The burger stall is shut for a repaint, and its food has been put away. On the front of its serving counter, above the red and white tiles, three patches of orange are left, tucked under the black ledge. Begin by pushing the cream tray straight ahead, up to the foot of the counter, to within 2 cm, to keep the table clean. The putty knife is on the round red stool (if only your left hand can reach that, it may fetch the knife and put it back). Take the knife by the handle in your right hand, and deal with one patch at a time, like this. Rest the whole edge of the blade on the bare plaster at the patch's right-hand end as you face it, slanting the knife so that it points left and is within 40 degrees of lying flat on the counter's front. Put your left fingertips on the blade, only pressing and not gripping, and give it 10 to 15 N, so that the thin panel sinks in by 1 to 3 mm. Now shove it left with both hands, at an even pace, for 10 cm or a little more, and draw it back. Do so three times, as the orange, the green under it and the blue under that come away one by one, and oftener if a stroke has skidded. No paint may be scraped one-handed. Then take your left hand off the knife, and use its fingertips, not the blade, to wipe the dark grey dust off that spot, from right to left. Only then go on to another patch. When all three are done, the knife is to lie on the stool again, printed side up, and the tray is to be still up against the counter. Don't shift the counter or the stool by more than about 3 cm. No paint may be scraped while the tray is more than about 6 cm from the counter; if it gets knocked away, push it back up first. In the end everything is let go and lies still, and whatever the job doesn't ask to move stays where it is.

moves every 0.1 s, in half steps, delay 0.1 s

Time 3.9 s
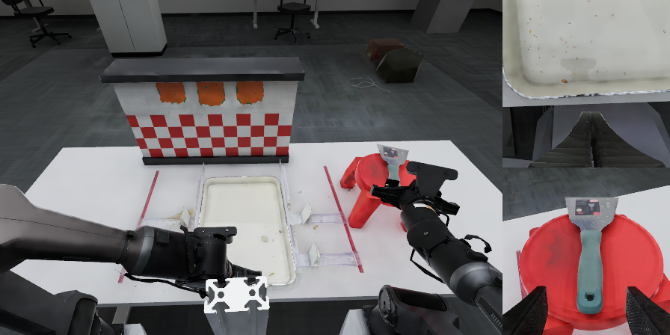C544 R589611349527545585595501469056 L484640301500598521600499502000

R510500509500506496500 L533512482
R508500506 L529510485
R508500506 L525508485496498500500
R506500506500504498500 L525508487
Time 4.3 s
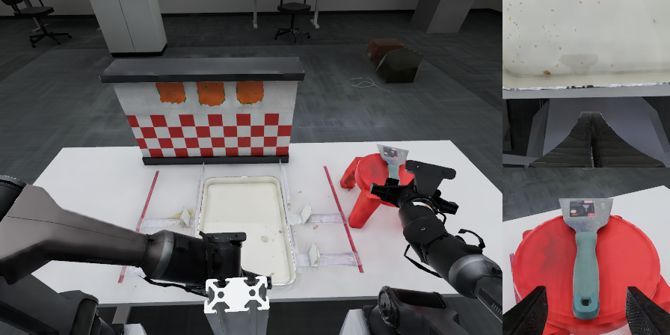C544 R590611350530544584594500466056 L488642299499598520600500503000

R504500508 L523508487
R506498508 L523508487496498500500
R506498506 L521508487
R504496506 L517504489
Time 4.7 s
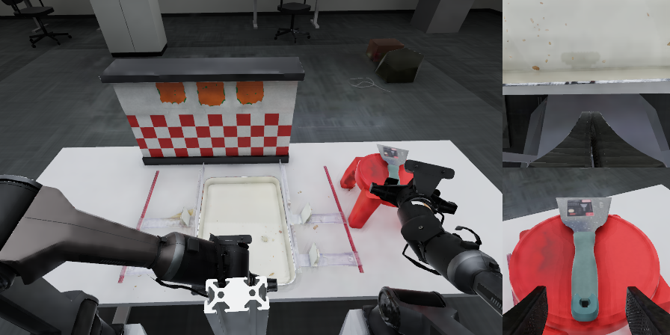C544 R590612350531545584594500465056 L491643298499598519600501504000

R504496506 L511502491
R504494504 L508500492
R502494504 L508500492
R504494504 L508500492
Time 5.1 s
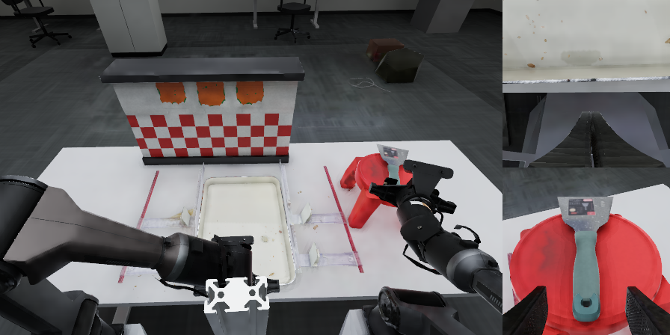C544 R590612350531545584594500465056 L492644298499598518600501504000

R504496502 L506502494
L504500498
hold
hold
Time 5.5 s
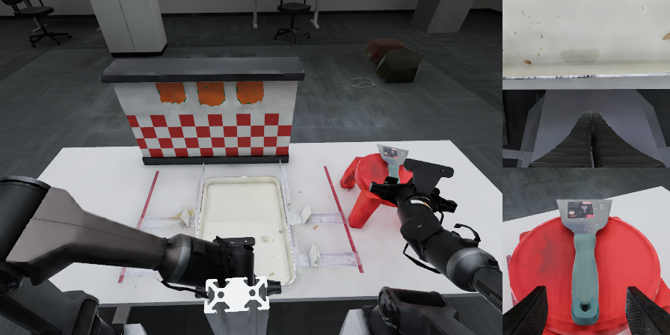C544 R590612351531544584594500465056 L493644297499598518600500504000

hold
hold
L502510502
L502522502
L504544506
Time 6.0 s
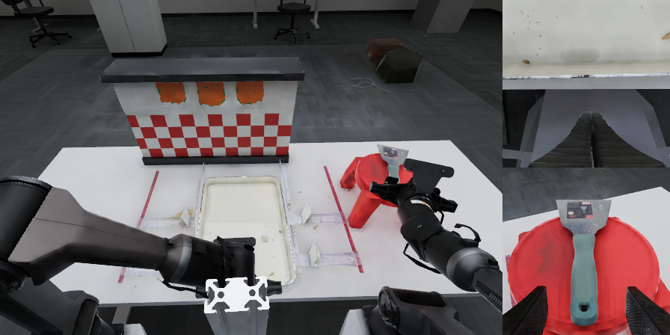C544 R590612351532544584594499465056 L493645297499598517600500504000

L503562510
L497566520
L493560526
L490540534
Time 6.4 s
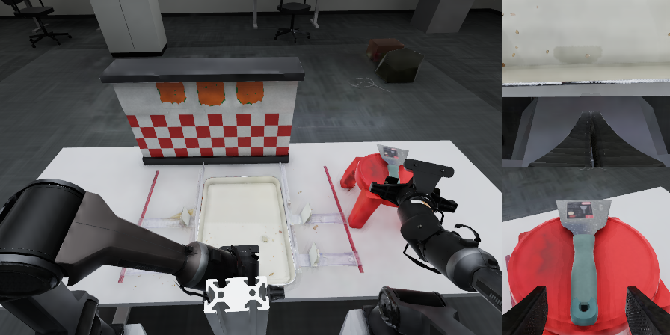C544 R590612351532544584594499465056 L495653297500599516600499504000

L490526536
L488514535
L488508535
R500500502 L488504535
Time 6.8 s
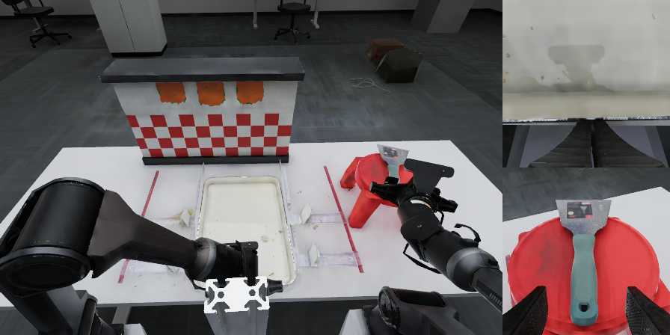C544 R590612351532544584594499465056 L495657302500599516600499505000

R500502502 L490502540
R502506506 L491502550
R505510510 L491500556
R507516518 L493498562
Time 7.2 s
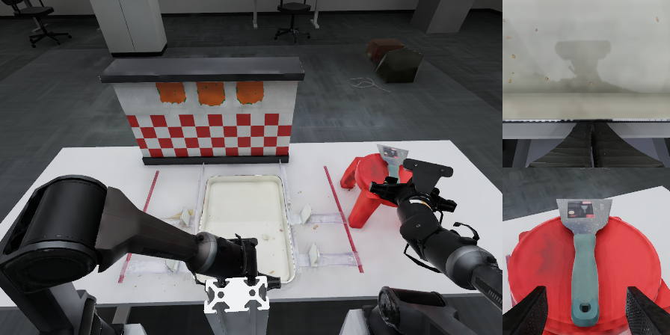C544 R591612351531545584594499465056 L494658305499599515600500504000

R507522522 L495498558
R509528528 L497498554
R508532530 L497498552
R508534530 L497496552
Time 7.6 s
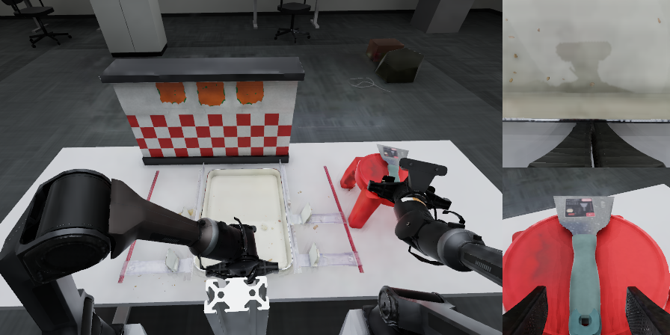C544 R592616356532545584594499465056 L493658313499599516600500505000

R508532530 L495498552504500498500
R507524522 L495498552
R503514516 L495498552
R501504510 L498496548
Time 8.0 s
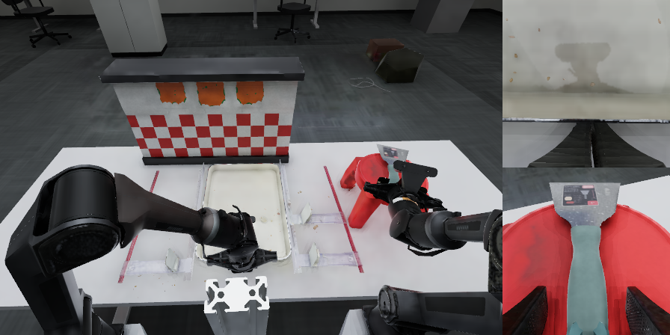C544 R593623360531546583594499465056 L493658320499599517600500505000

R502500506 L498496542
L497486524
L498476508
L496458500
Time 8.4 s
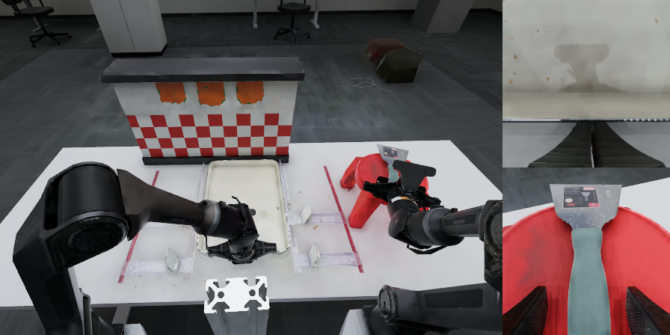C544 R594623361531546583594499465056 L493658324500599517600499505000

L498444498
L498442500
L498448498
L496458496
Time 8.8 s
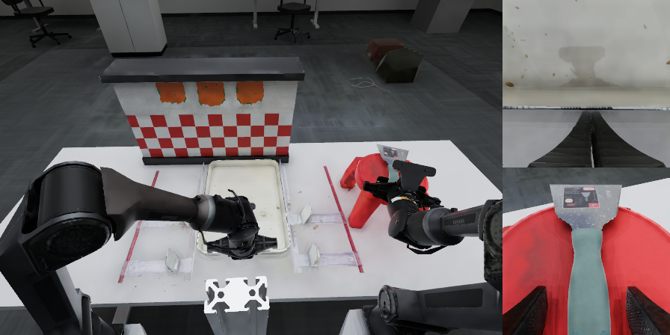C544 R594623361532546583594499465056 L493651324500598518600499506000

L496464496
L496468498
L496470498
L498470498
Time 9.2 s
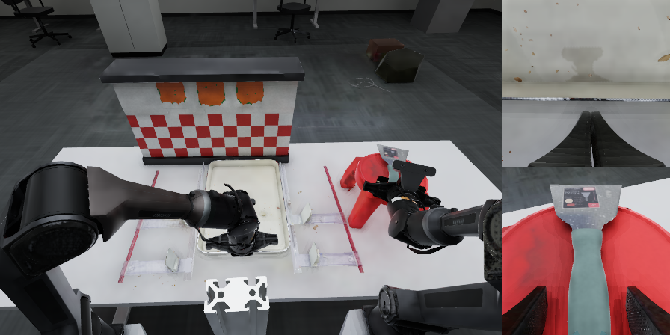C544 R594623361532546583594499465056 L493647324500598518600499506000

L498472498
L498474500
L496480500
L496484500
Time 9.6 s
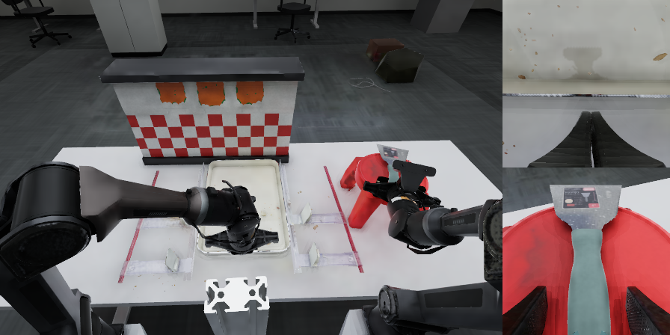C544 R594623361532545583594499465056 L493644324500598518600499506000

L496486500
L498488500
L498488500
L498490500
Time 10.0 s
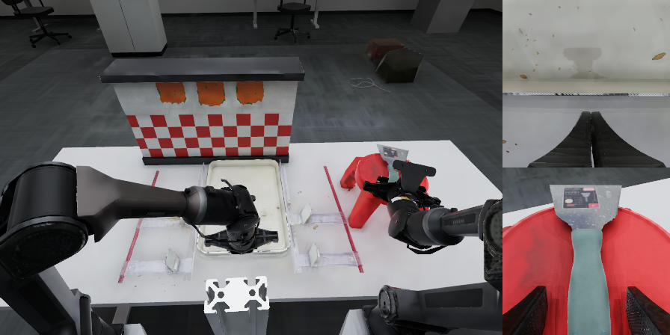C544 R594623361532545583594499465056 L493644324500598518600499505000

L498494500
hold
hold
hold
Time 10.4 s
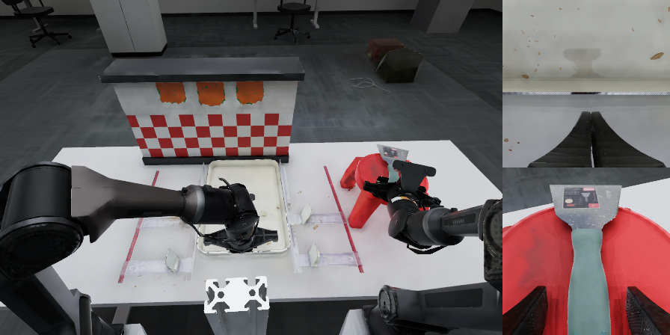C544 R594623361532545583594499465056 L493643324500598518600499505000

hold
R500500498500500500460 L498496506502498498514
R500502498500498500460 L495490514502496494509
R500500500500500500460 L486480529509490486505
R498502498500500500475 L480474541511486479500
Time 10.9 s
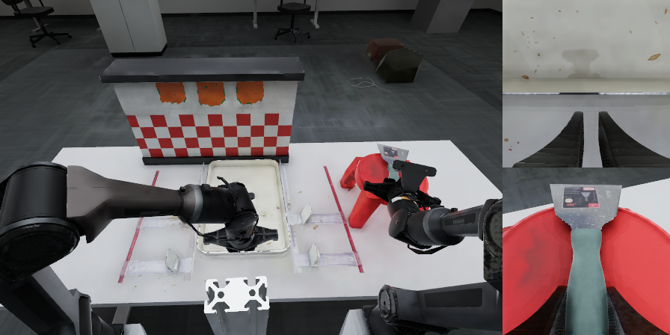C544 R594623361531545583594499465027 L493641324502598519600497505010

R498500498500500500475 L473472549515484475500
R500500498500500500475 L471472553515482473500
R502486500 L471472553517482473500
R502472502 L471472555517482473500
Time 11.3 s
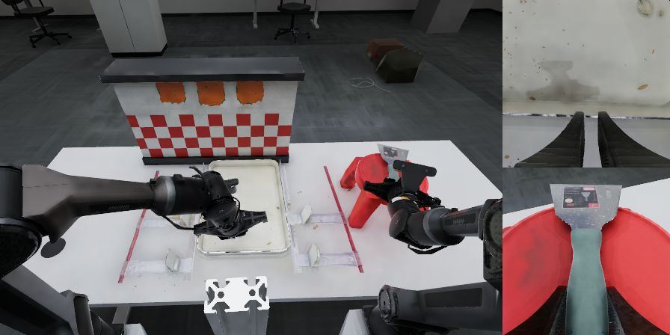C544 R594623361531545583594500465027 L489635332513595527598483513010

R491454510502496494490 L473474553520482471500
R483436517507492488490 L473474553520482471500
R465440524511484479490 L473472551520480471500
R448450529513476473490 L473472551519480473500
